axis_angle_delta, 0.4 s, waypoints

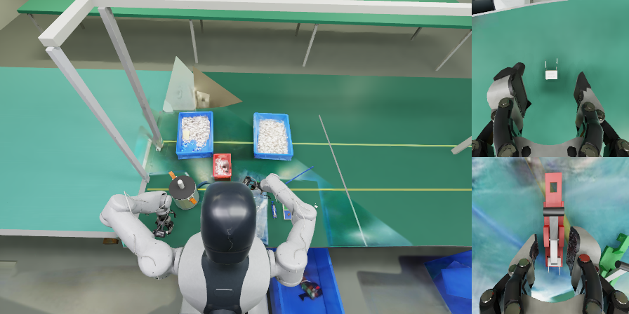R 519 -162 18, 17 40 -90, 91 -42 -1, 37. L 231 391 36, -44 4 -89, 11 99 -1, 57. Camera -108 -20 1408, 55 -1 -84, 2 -100 2

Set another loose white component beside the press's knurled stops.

right position: 0.0 0.0 0.0; gripper: 3.7
left position: 0.0 0.1 -0.7; rotation: 0.01 -0.73 0.69 0.5; gripper: 3.0
